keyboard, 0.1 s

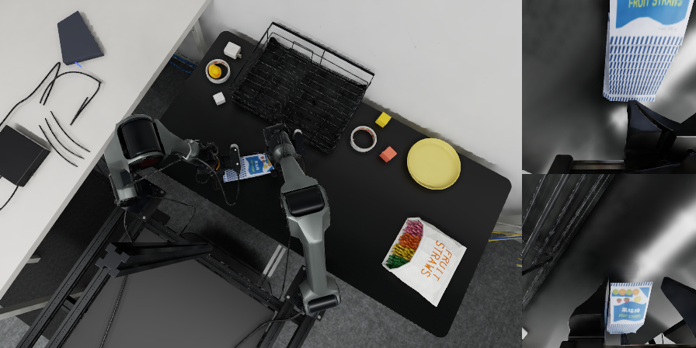R 48 1034 272, 4 100 -3, 16 -3 -99, 85. L -148 1063 236, 8 100 2, 15 0 -99, 0. Camera 1081, 0 98 21, 100 0 0

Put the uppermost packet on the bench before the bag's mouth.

R> f2 s1 x1 L> f1
